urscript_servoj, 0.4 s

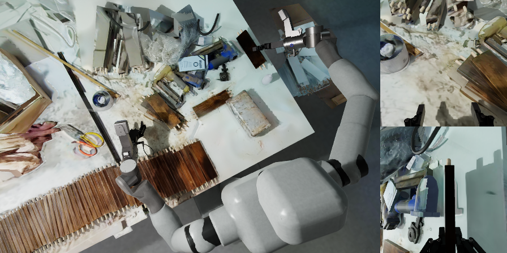R joints 66 51 -85 -43 98 46 39, 573 -322 58, 41 68 -61, 7 -69 -72, 14. L joints 9 19 -20 -116 3 56 -42, 460 334 93, 75 -23 -61, -27 -96 4, 70. Camera 179 185 1209, 16 -7 -99, -41 -91 0
servoj([1.1442, 0.8870, -1.4769, -0.7542, 1.7121, 0.8106, 0.6828]) # right
rq_move(203) # right
servoj([0.1494, 0.3388, -0.3467, -2.0293, 0.0460, 0.9761, -0.7382]) # left
rq_move(0) # left

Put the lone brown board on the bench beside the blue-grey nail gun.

servoj([1.1154, 0.8387, -1.4880, -0.6622, 1.7022, 0.7968, 0.7562]) # right
rq_move(255) # right
